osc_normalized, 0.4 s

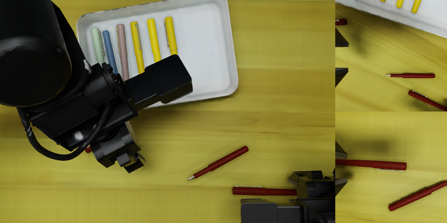R 174 -213 51, 0 0 -100, 100 5 0, 31. L 245 70 103, -37 -19 -91, -80 -43 42, 32. Camera 300 2 698, 2 2 -100, 0 -100 -2

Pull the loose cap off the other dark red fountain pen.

[-0.033, -0.058, -0.030, 0.009, 0.004, -0.058, 0.40, -0.001, -0.040, 0.021, -0.029, 0.054, 0.003, 0.39]
